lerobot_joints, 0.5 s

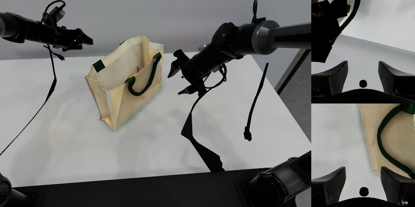R joints 13 91 -52 33 34 48, 313 -123 211, 32 42 -85, 72 47 51, 55. L joints 1 119 -87 -62 39 51, 529 201 230, 56 -56 -61, 29 82 -49, 55. Camera -119 -32 623, 65 -3 -76, -6 -100 0
{"right_j1.pos": 13.5, "right_j2.pos": 90.8, "right_j3.pos": -51.7, "right_j4.pos": 33.0, "right_j5.pos": 33.5, "right_j6.pos": 48.2, "right_grip.pos": 55, "left_j1.pos": 1.2, "left_j2.pos": 118.7, "left_j3.pos": -86.8, "left_j4.pos": -62.2, "left_j5.pos": 39.1, "left_j6.pos": 51.5, "left_grip.pos": 55}

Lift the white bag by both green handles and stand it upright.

{"right_j1.pos": 11.5, "right_j2.pos": 87.3, "right_j3.pos": -50.2, "right_j4.pos": 31.6, "right_j5.pos": 36.7, "right_j6.pos": 48.0, "right_grip.pos": 55, "left_j1.pos": 2.7, "left_j2.pos": 115.4, "left_j3.pos": -84.5, "left_j4.pos": -60.3, "left_j5.pos": 41.2, "left_j6.pos": 51.4, "left_grip.pos": 56}
